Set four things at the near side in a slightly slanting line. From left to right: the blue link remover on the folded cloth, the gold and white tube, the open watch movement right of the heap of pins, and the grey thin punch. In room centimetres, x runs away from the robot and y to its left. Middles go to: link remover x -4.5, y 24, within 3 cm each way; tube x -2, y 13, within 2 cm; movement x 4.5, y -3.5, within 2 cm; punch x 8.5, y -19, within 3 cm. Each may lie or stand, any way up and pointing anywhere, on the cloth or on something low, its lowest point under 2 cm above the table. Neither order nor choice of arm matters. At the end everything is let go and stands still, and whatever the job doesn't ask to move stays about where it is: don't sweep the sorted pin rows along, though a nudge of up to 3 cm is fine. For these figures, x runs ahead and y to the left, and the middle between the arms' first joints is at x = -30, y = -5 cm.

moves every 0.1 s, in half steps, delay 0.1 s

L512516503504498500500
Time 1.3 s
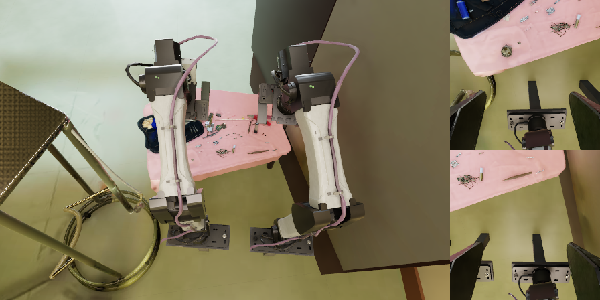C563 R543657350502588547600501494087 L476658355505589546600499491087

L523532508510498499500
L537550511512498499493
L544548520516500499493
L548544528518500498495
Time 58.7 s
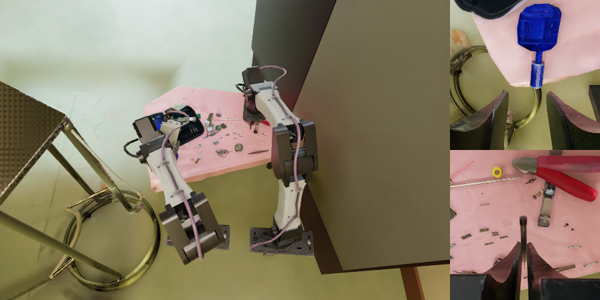C563 R533715386503592539600500493005 L449708343489589544595522480040

R572500486506466480495
R568510486504468482495
R570516486502470482495
R574522479500472482495
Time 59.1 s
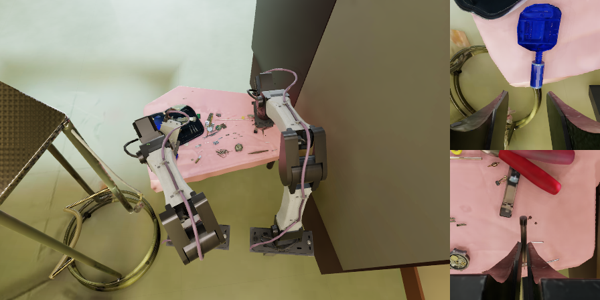C563 R542717382505592539600492505005 L449708343489589544595522480040

R574532483495480488495
R568540486493486491495
R549532494495490493495
R537544493492494497495
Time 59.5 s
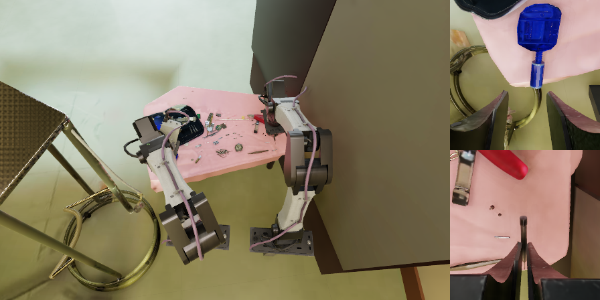C563 R554722378509593535598486512005 L449708343489589544595522480040

R527554492488494499495
R521554490488496501495
R517560487486496501495
R513556487486496501495
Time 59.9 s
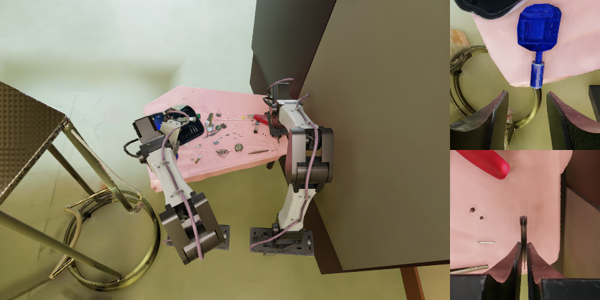C563 R557725378509594533598486512005 L449708343489589544595522480040

R511552491488494501495
R509548491488496501495
R509538493490496501523
R509534493490496501523
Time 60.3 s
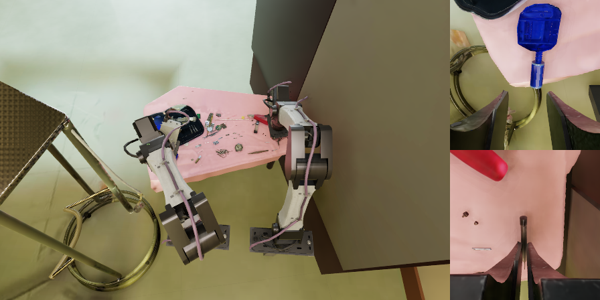C563 R558729377509595531598486513007 L449708343489589544595522480040

R507534493490496501519
R499538488490496503500
R499538488490496503500
R499538488490498503500
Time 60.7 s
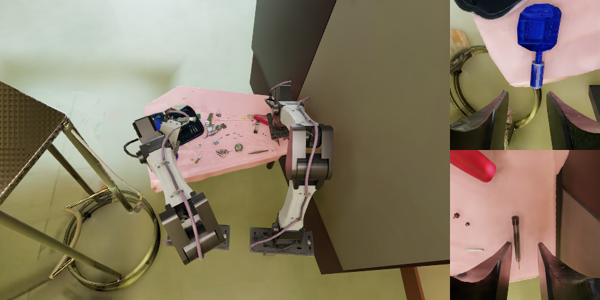C563 R559728378510594531598485513027 L449708343489589544595522480040

R499538488490496503500
R495518491492500501500
R492498495496502502500
R492498495
R495500493
R495500493
R497500494
R499500494
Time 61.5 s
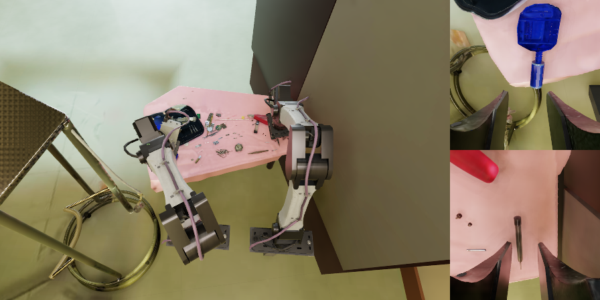C563 R559728378510594531598486512027 L449708343489589544595522480040

R499500494
R499500494
R499500494
R497500494
R498500496
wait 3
R498484500502500500500
R498470500506500501500
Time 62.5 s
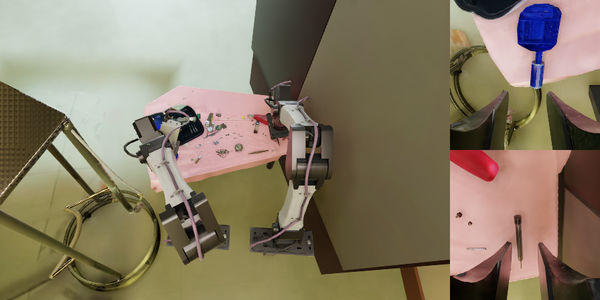C563 R559728378510595531598486512027 L449708343489589544595522480040

R498450500514500499500
R498426500520500500500
R486408501526496500500
R472408496526492500500
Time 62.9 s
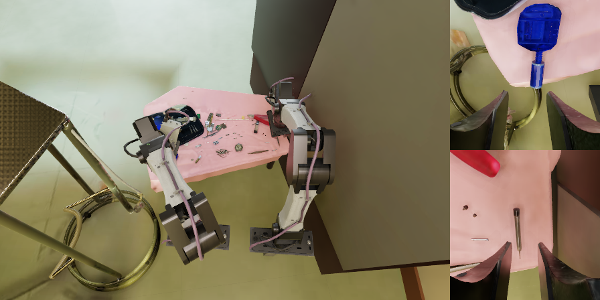C563 R558721378510592537598485511027 L449708343489589544595522480040

R459434490518488500500
R451460488512486501500
R469488485504490500500
R487504485
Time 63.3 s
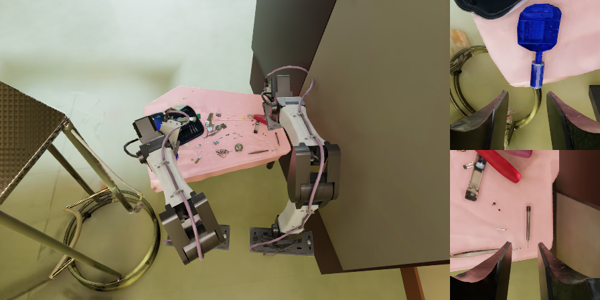C563 R551708380506587549597484517027 L449708343489589544595522480040

R501508486
R503506488
R503504488
R503504488
R503504488
R503502488
R503502490
R503502490
R503502490
R503502490
R503502490
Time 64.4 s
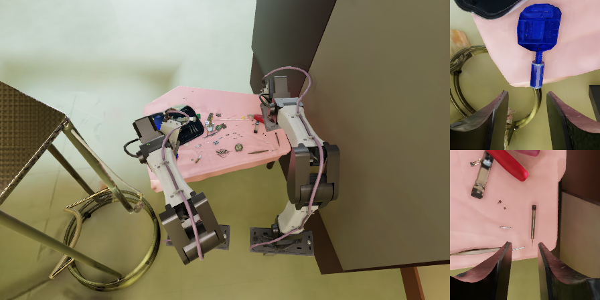C563 R551709379506587548597484517027 L449708343489589544595522480040

R503500494
hold
hold
hold
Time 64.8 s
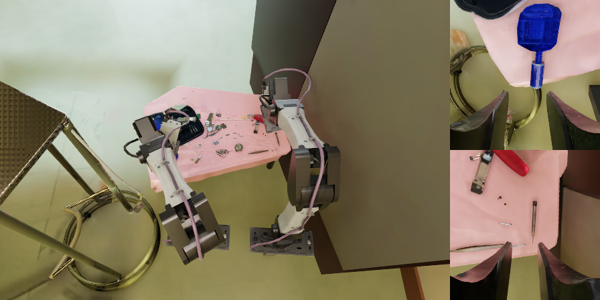C563 R551709378506588548597484517027 L449708343489589544595522480040

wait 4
R500498504
R500498504
hold
hold
R500498504
hold
hold
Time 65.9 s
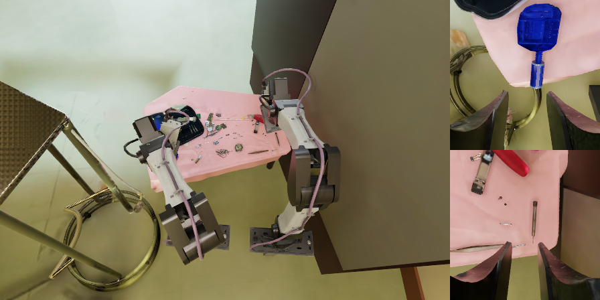C563 R551709378506587548597484517027 L449708343489589544595522480040

done
